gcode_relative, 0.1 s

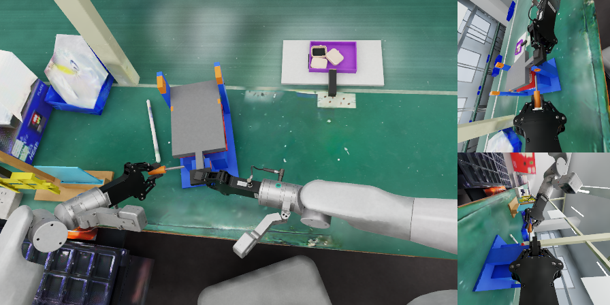R 389 13 146, 54 84 -3, 10 -2 99, 12. L 450 113 125, 36 -79 -50, -69 13 -71, 16. Camera 142 -60 857, 37 0 -93, -31 -94 -12

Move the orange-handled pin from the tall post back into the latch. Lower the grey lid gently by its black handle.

T1 G91 G1 X-0.4 Y0.1 Z-4.0 A0.0 B-0.8 C-0.2 S8.0
T2 G91 G1 X-0.9 Y-0.7 Z-0.6 A0.0 B0.0 C0.0 S0.0
